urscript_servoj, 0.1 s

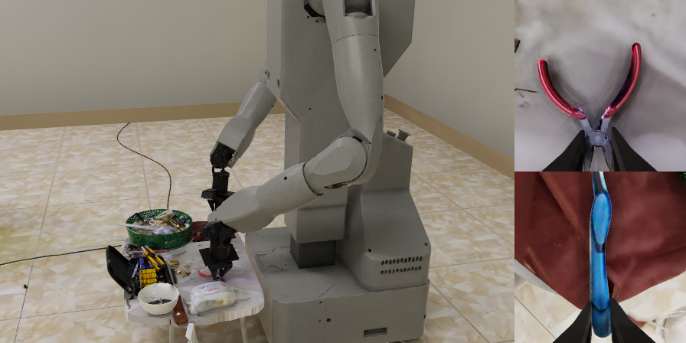R joints 10 -47 43 84 -8 -31 18, 268 -300 32, 12 17 -98, 81 -59 0, 15. L joints 1 28 -46 -75 -23 24 40, 333 108 22, 3 -31 -95, -99 -16 2, 21. Torso joints -485. Base. Camera 554 1694 937, -20 -92 -34, -98 21 0
servoj([0.1710, -0.8170, 0.7561, 1.4663, -0.1470, -0.5477, 0.3207]) # right
rq_move(214) # right
servoj([0.0128, 0.4887, -0.8067, -1.3073, -0.4068, 0.4129, 0.7054]) # left
rq_move(194) # left
set_torso([-0.485])
set_base([0.000, 0.000, 0.0000])

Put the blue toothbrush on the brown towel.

servoj([0.1676, -0.8165, 0.7585, 1.4651, -0.1436, -0.5469, 0.3248]) # right
rq_move(169) # right
servoj([0.0138, 0.4876, -0.8067, -1.3056, -0.4068, 0.4127, 0.7050]) # left
rq_move(157) # left
set_base([0.000, 0.000, 0.0003])
